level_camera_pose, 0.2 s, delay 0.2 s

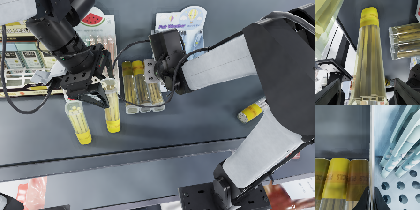R 38 488 485, -15 63 76, 98 -1 20, 5. L -82 390 301, 44 90 -7, 7 4 100, 63. Camera 546, 6 82 57, 100 -8 0
R510622371485563576598499520005 L479597325544590493507504600063

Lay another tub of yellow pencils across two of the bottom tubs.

R507623370484565575598501520005 L481601326545589497505501600063
